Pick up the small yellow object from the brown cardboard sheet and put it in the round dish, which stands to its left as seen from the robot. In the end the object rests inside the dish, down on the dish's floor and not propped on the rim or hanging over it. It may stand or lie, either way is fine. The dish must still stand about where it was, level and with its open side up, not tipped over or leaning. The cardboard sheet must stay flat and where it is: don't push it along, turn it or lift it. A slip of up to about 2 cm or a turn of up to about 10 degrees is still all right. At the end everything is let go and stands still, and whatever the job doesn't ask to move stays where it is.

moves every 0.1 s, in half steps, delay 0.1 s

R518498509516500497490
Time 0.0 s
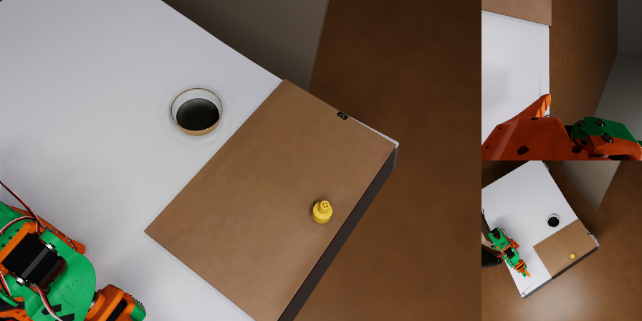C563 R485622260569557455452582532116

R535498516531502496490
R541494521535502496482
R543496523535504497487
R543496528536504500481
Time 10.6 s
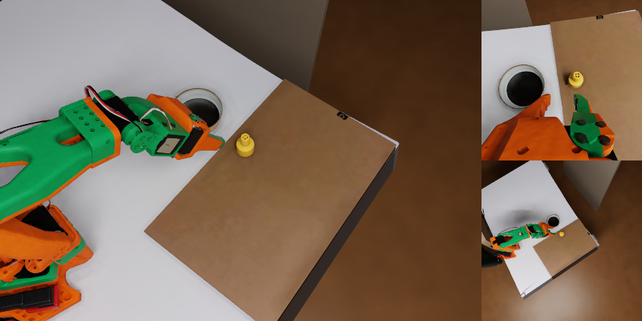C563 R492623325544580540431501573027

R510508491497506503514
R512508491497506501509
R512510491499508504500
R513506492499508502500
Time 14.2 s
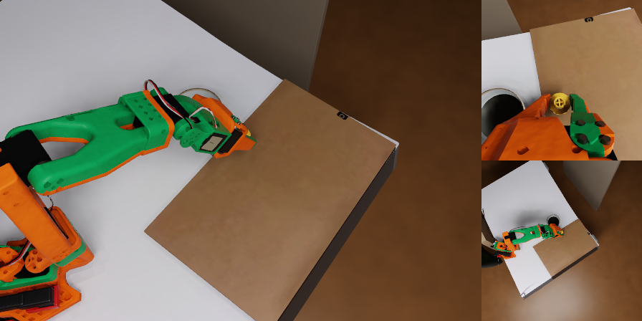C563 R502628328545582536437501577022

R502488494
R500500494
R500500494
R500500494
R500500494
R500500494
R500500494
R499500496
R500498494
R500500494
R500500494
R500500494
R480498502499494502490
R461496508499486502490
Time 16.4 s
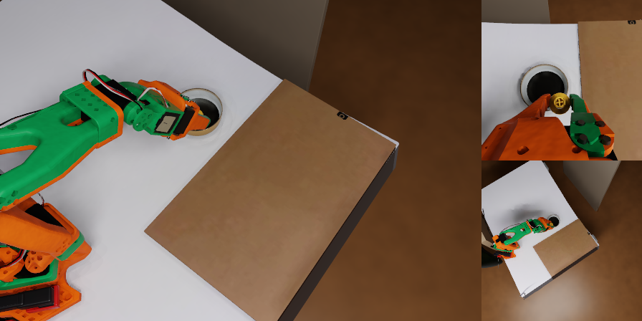C563 R487626333536582544422501562022

R492506512500494500490
R492510510499494502490
R494508511
R494508511499496502490
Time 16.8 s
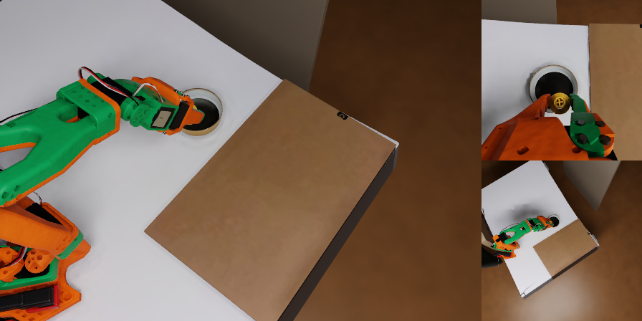C563 R485626336534582546419501558022

R496506511500494500490
R497504508
hold
hold
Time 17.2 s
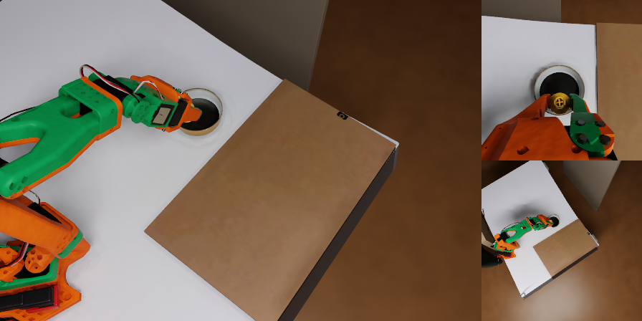C563 R484628337533582547417501556022

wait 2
R505516510
R509532522
R512530521
R513524517
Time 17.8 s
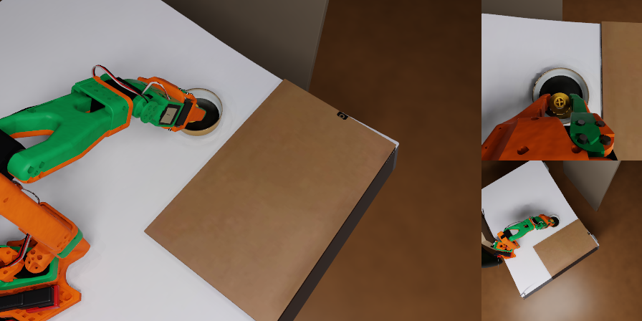C563 R485632340532582547417501556022

R509516510
R506508506
R503504503500500500514
R502502501500500500508
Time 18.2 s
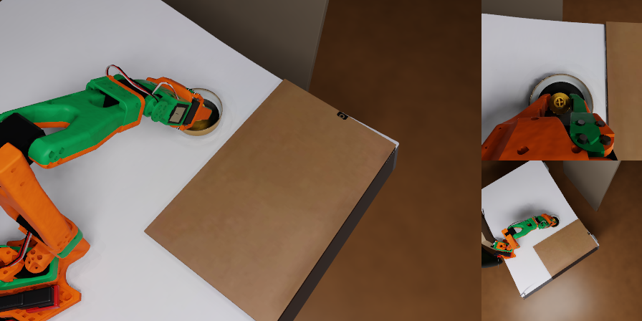C563 R487635342532582547417501556022

R501500498500500500506
hold
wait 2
R498490499
R494478498
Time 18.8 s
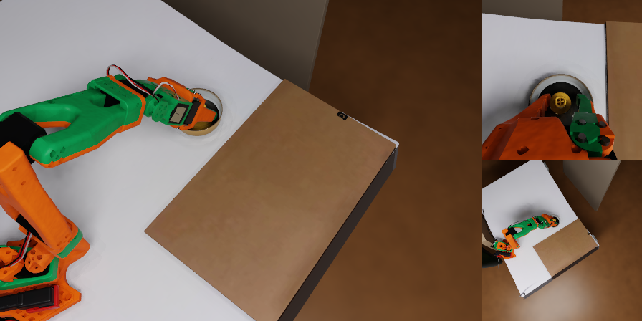C563 R487635343532582547417501556030

R491456490500498500500
R485442482
R483442477500498500514
R480444472500498500514
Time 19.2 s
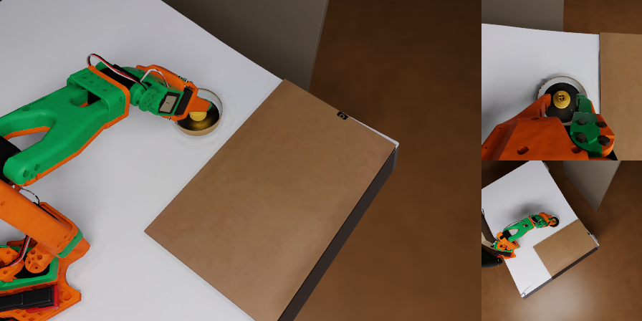C563 R485625341533581549417501555032

R480456472497500501515
R481470474497500501508
R488486485
R496498494
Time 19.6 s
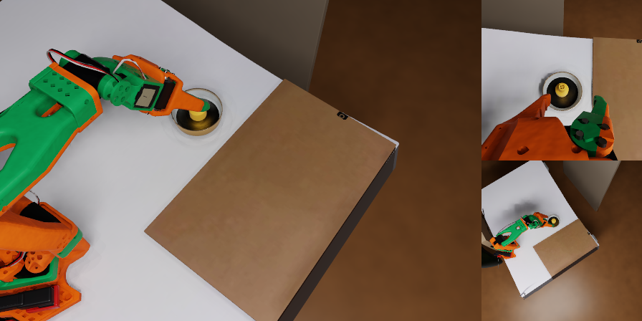C563 R482616336533580550416501555048

R496504494
R496504494
R496504494
R496504494
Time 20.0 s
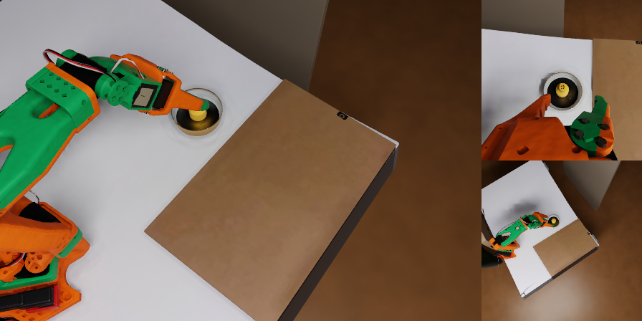C563 R482616336533580550416501555049

R498504495
R498504495
R498504495
R498504495
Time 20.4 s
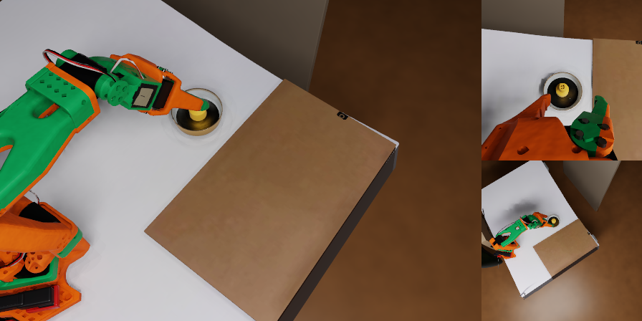C563 R482616336533580550416501555049

R498504495
R498504495
R496504494
R496504494
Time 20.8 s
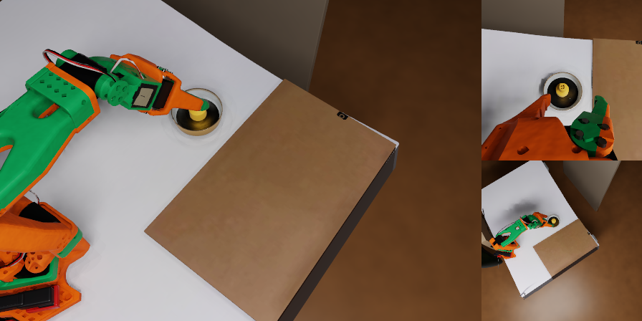C563 R482616336533580550416501555049

R498504495
R498504495
R496504494
R498504495
R498504495
R497502497
R498504495
R498504495
R498504495
done
